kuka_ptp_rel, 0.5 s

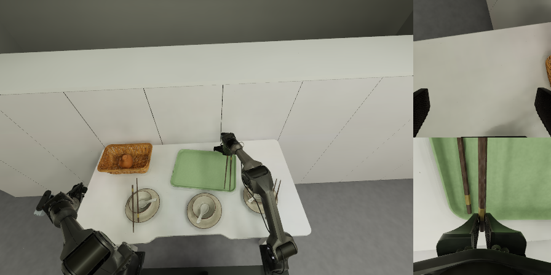R joints 19 140 -120 -12 60 33, 530 -169 64, 26 -7 -96, 19 98 -2, 7. L joints 51 70 -47 -3 41 -28, 201 535 210, 33 37 -87, 93 -25 25, 99. Camera -115 -40 987, 65 0 -76, -4 -100 -3

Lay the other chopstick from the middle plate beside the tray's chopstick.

R: PTP_REL {A1 -0.87, A2 2.16, A3 -0.51, A4 0.35, A5 -1.68, A6 -1.34}
R: GRIP(0.0)
